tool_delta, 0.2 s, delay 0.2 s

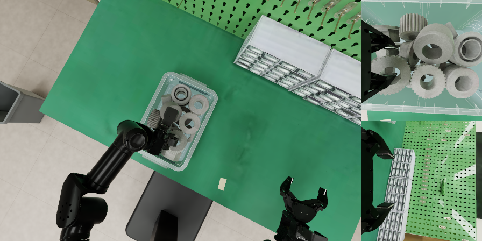R 461 659 -165, 33 -2 94, 94 -10 -33, 106. L -56 849 -18, 14 99 4, 91 -12 -39, 63. Camera 967, 0 100 7, 100 0 0

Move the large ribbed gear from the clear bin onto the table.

L501497500501500501437
